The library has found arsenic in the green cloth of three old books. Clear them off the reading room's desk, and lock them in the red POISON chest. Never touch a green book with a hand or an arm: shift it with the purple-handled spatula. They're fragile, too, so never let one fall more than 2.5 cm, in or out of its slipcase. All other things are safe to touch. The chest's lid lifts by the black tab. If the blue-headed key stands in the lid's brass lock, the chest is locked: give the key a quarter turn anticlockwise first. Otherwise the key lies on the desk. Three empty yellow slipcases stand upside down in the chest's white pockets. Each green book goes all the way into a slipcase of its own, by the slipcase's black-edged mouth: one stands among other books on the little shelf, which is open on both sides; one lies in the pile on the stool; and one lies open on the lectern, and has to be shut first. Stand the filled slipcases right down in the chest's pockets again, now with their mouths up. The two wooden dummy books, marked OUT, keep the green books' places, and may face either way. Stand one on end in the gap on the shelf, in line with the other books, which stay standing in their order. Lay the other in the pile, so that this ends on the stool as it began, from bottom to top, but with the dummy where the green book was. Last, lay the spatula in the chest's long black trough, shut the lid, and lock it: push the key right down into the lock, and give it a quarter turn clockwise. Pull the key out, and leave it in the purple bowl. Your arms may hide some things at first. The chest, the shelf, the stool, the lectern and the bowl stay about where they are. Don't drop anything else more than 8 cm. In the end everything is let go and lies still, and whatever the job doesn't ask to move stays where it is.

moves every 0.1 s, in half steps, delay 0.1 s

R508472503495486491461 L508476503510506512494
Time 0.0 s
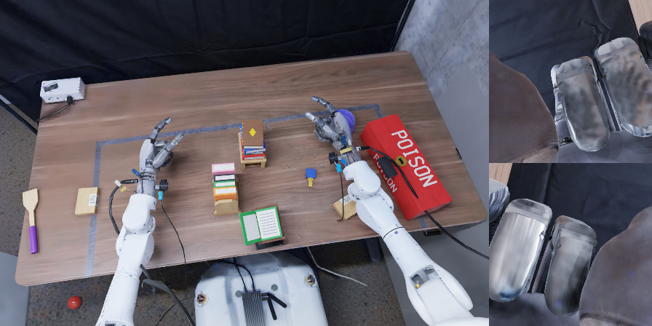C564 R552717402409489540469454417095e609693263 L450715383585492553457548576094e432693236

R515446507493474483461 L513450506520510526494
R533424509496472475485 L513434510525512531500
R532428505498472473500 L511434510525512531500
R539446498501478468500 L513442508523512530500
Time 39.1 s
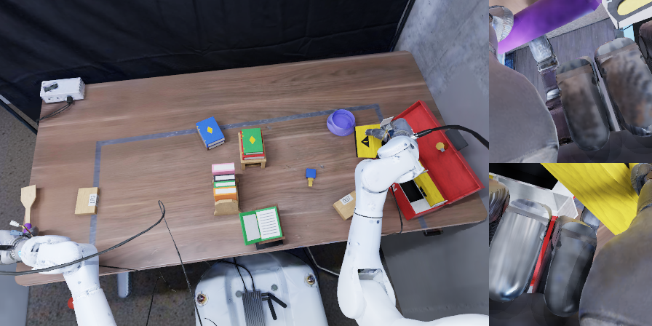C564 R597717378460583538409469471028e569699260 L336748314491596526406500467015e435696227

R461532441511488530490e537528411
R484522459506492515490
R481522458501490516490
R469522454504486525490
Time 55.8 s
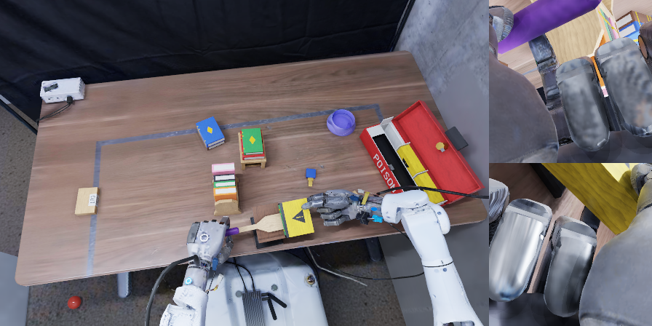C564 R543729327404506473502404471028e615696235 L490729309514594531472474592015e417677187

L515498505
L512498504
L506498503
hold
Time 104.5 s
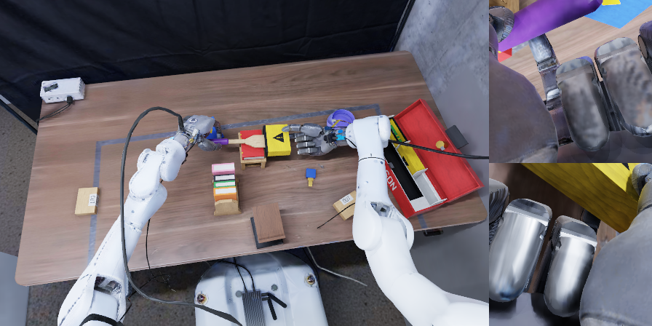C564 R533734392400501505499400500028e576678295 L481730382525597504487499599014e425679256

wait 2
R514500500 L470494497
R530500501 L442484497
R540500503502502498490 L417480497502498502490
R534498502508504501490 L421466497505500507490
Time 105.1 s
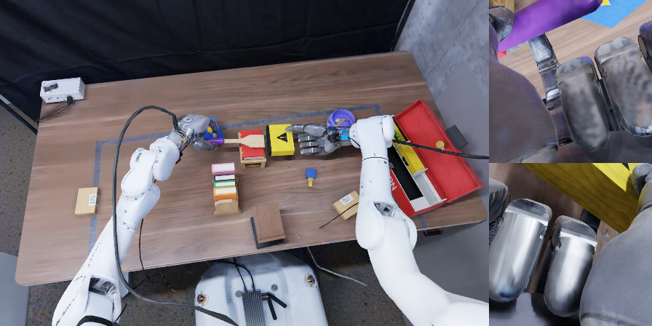C564 R538733392400501506499400499028e578679294 L473727382525597505487499599014e421677255

R529498499512508504490 L432454495509502510490
R529504497512510504490 L442442497511504510490
R517504497508506503490 L462462498507502505490
R517502497512508502490 L464462494511504510490
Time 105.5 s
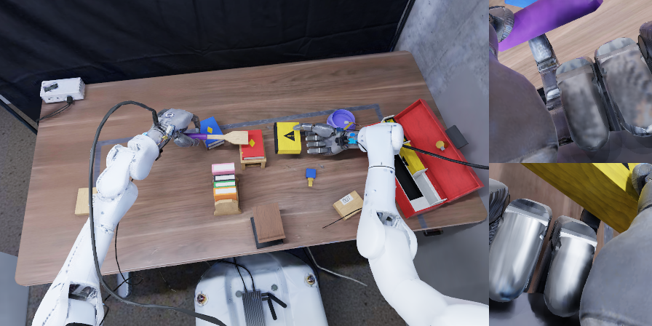C564 R543733393401498510501400492028e578684289 L462719382520598509489493599014e415673252

R518496499518512503490 L465448492516508515490
R523500496520516503490e487544441 L455434493519508519490
R517504495512510502490e496530461 L466458496510504512490
R519506493514510498490 L471460491512506514490
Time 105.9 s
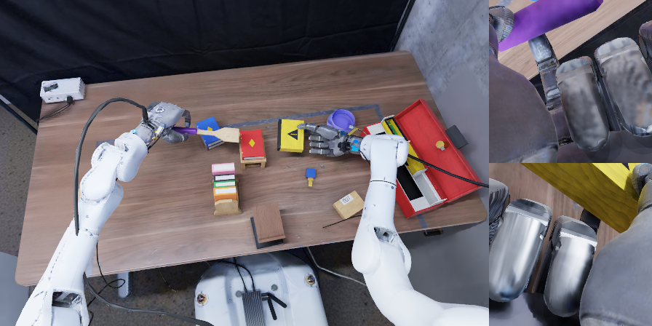C564 R547731393402495518502402480028e575690281 L456709381511598518494482598014e410669248

R521498497520516499490 L468450487517510519490
R523500494520516501490 L463444488517508519490
R530500493523518498490 L462444486519510521490
R533498495527520496490 L467440480522514524490
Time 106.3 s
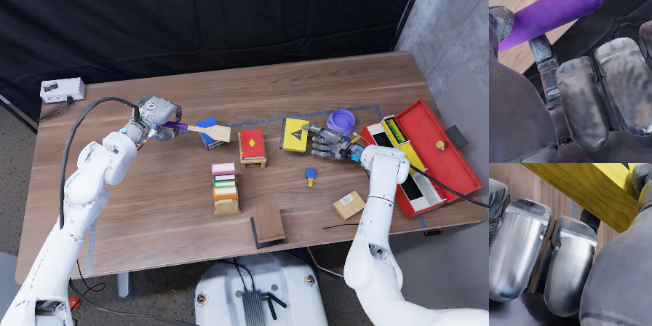C564 R551729393404492527497407464028e571695272 L451699379501596529504471596014e406664244

R521500493516514499490e492522450 L474456484515510517490
R528504492517516497490e499522445 L473462477515510519490
R531500495526520490490 L476456472520516526490
R532500493530524489490 L477450466521520530490
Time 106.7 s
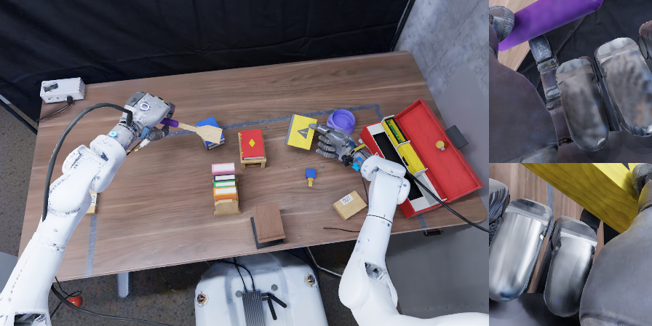C564 R556727394408490537489415449028e568699262 L447689375491590543518459590014e401658238

R534502491528524490490 L478456464521520530490
R536500492528524488490e504516436 L482468461521520530490e483472455
R535500494527524486490e518518438 L486476459520522528490e487478453
R528508488525520482490 L495490455518522525490
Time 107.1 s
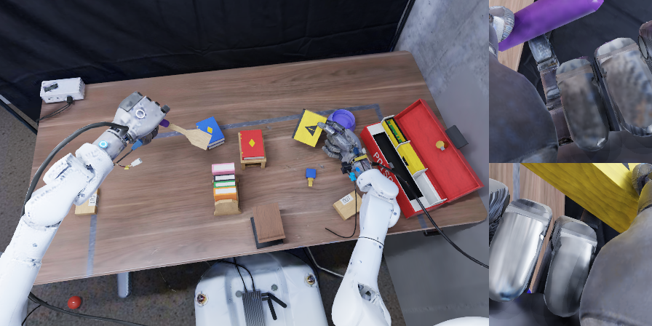C564 R563724394414487549475427436028e564701253 L444681370482580557537452579014e398652231

R522504489525520482490 L498496453520522528490
R525502494524520480490 L502506452518524527490e496484453
R525506496520520479490e531510473 L504516450516526527490e499498455
R519522497509512479490e552512478 L510526449516526523490
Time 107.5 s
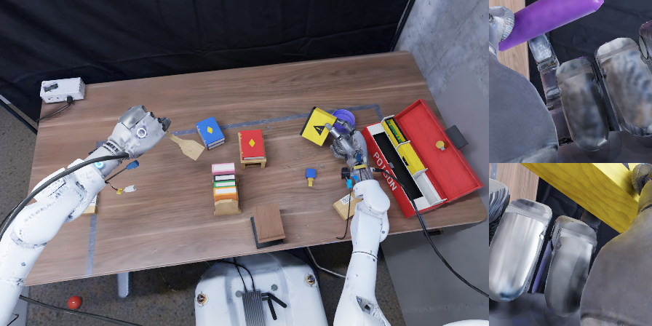C564 R569723394420489560455445430028e566702247 L444678362479566572558449564014e396647222

R505542493502502476490 L515534446516526523490
R497556493495494479490 L515544444516526523490e507524455
R501562496491490482490 L517552444517528521490e513546456
R503556496488490486490e546502504 L521556445515526517490
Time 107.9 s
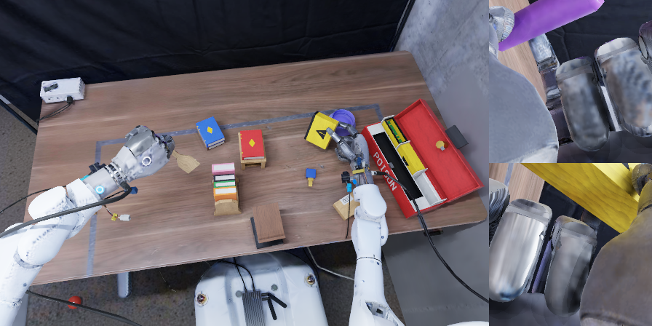C564 R571730393420500560447453430028e574704245 L446682353483551585578454543014e397648214

R500542498490492486490e544502503 L521556447517526517490
R499534494487488482490 L523562447517528517490e516542464
R500530488485486481490 L523568449514526514490e519544471
R504516490490490484490 L513544468509514506490
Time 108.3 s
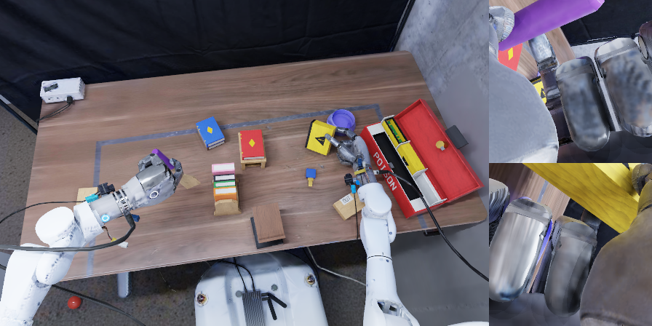C564 R572737393417513554447453429028e582704246 L451693343495537593590462520014e399655208

R506518487488492484490 L522530479507510505490
R506520487487490482490 L529526484507510505490
R509520485487490482490 L535526483505510505490
R506520487490494486490 L531520487504508503490
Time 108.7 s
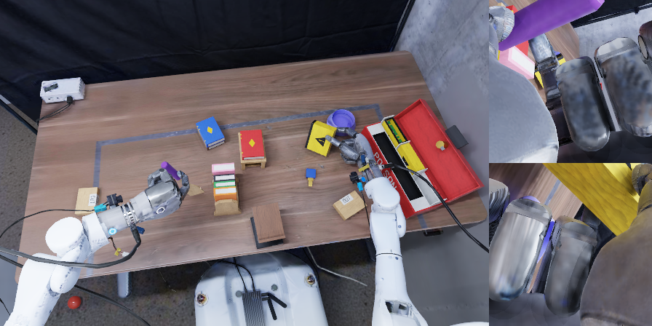C564 R573738392415527546447455428028e587704245 L455700338501531595593465510014e401659205

R507522485489488478490 L517508493502506500490
R505522483487482469490 L509500497
R503520482489478466490
R498518486493478466490
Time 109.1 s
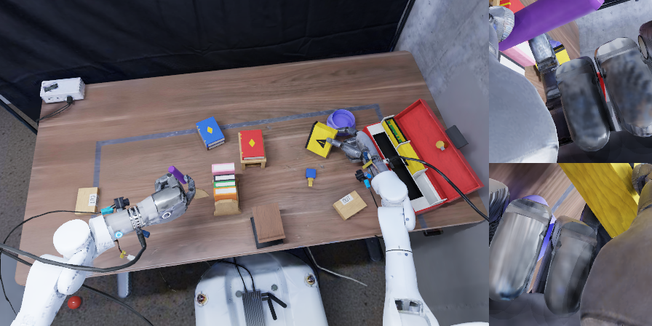C564 R573739390417542536447460425028e593703246 L458701337504531595594465507014e401660206

R496516489495474469490
R493514491497472469490
R491514490499472469490
R489514492501470472490
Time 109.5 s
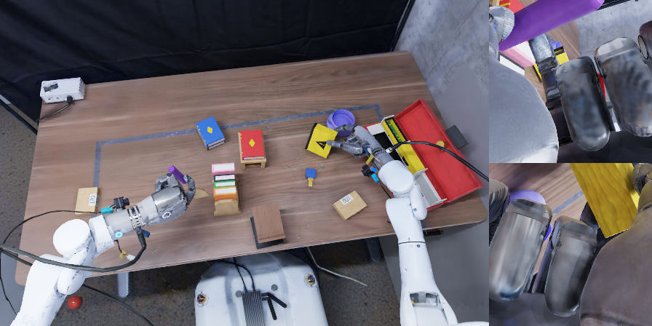C564 R573739389423560522453470417028e602700250 L458701338504530595594465507014e401660206

R489514492500470474490
R495512493501470472490 Le505508497
R495510495503468472490 Le505508497
R493510495504468474490
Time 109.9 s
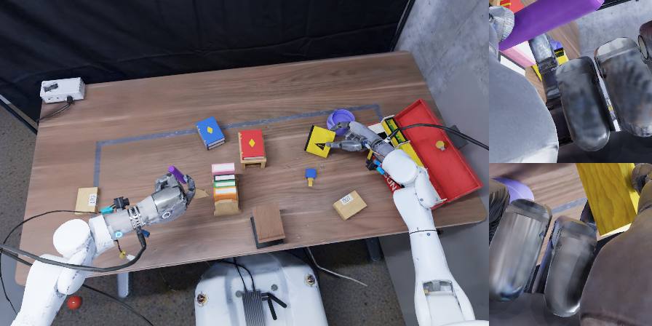C564 R572739388433574508467480408028e609696256 L458701338504531595594465507014e401660206

R495508495506468477490
R497508495508468479490
R499508496510466486490
R501506496511464492490
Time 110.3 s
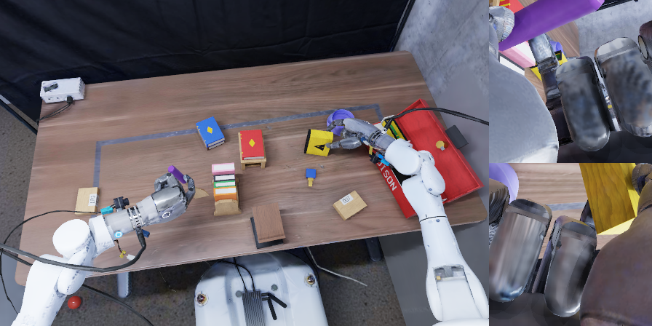C564 R571739388444583499487490401028e615690264 L458701338504530595593465507014e401661205

R504506501513464496490
R504502503514466498490
R505500505508480499490
R505500507
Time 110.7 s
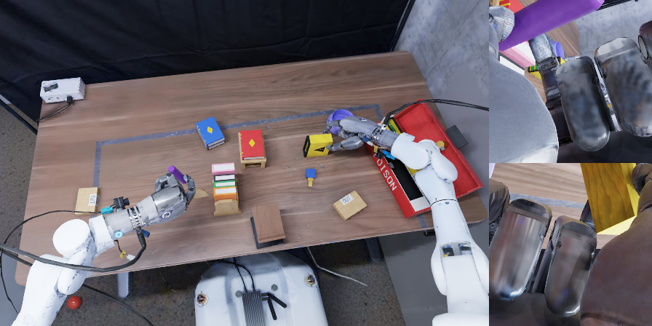C564 R570739387447585493512500401028e616683275 L458701338504530595594465507014e401661205

R501500504
hold
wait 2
R500502500500500500530
R500502500500500500530
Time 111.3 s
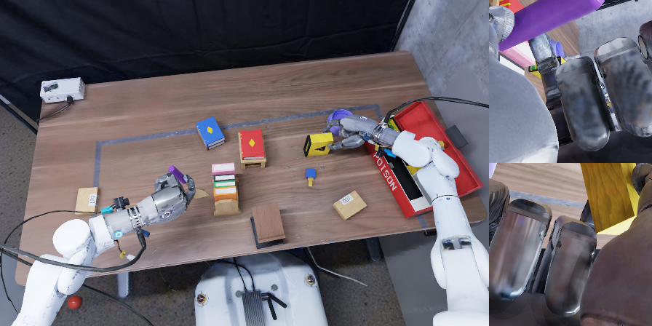C564 R571739387447585493513500401029e616681277 L458701338504530595594465507014e401661205

R500500500498500500523
R500500500498500500505
hold
hold
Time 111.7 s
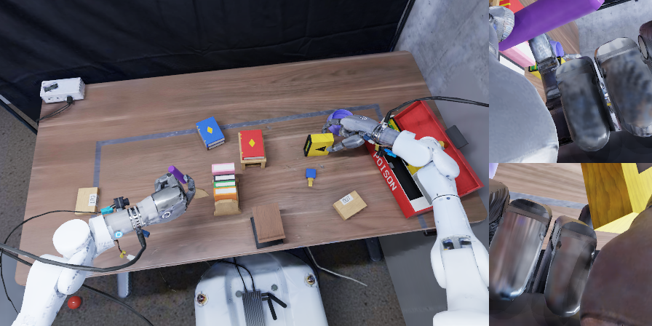C564 R571739387447585493513499401052e616681278 L458701338504530595594465507014e401661205

hold
R502496500
R506490499
R510478502503500494500
R516470503508500489500
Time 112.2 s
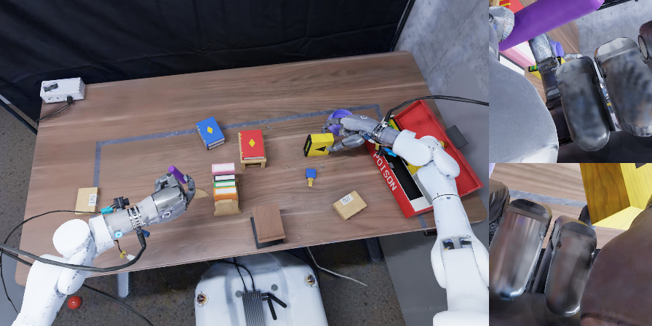C564 R571738388448585493513499401052e616681277 L458701338504530595594465507014e401661205

R512470502512498478500
R506476501515496470500
R498478500518494466500
R496480497520496465500
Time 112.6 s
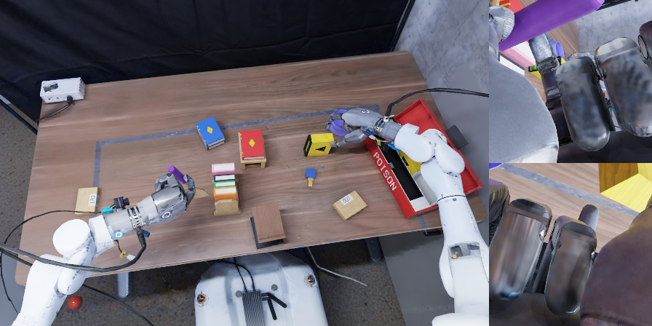C564 R573732389465594501515507401052e621682272 L458701338504530595594465507014e401661205

R494482497520496465500
R492482497520496465500
R494484497518498464500
R491486494518500466500
